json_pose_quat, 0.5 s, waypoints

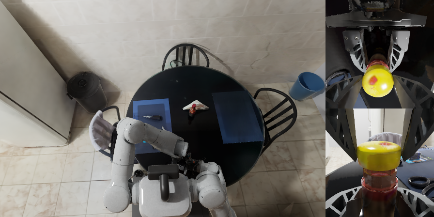R 227 -81 38, 33 92 -20, 94 -34 0, 41. L 225 -82 103, 0 1 -100, -94 34 0, 40. Camera -80 -9 1356, 48 0 -88, -5 -100 -2
{"right": {"position": [0.227, -0.081, 0.038], "rotation": [0.364, -0.635, -0.446, -0.515], "gripper": 0.041}, "left": {"position": [0.225, -0.082, 0.103], "rotation": [0.000, -0.573, 0.819, 0.003], "gripper": 0.040}}

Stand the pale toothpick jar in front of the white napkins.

{"right": {"gripper": 0.028}, "left": {"position": [0.226, -0.083, 0.093], "rotation": [0.001, -0.574, 0.819, 0.002], "gripper": 0.028}}
